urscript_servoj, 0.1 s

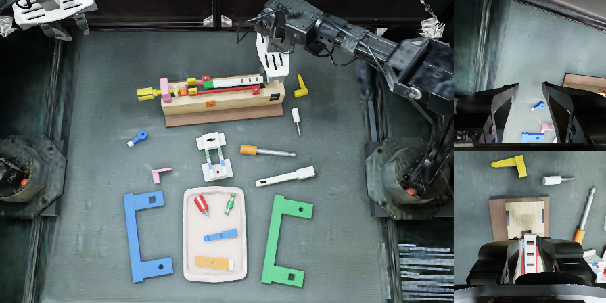R joints -39 20 -2 9 80 134, 230 -120 116, -20 -3 -98, -98 -10 20, 15. L joints 58 -9 14 0 79 -48, 274 298 228, 9 -6 -99, 27 -96 8, 29. Camera -180 -17 993, 25 -1 -97, 1 -100 1
servoj([-0.6773, 0.3528, -0.0407, 0.1531, 1.3987, 2.3415]) # right
rq_move(194) # right
servoj([1.0209, -0.1597, 0.2429, 0.0061, 1.3824, -0.8390]) # left
rq_move(135) # left

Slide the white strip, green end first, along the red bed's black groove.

servoj([-0.6686, 0.3472, -0.0549, 0.1502, 1.4055, 2.3513]) # right
rq_move(255) # right
rq_move(131) # left
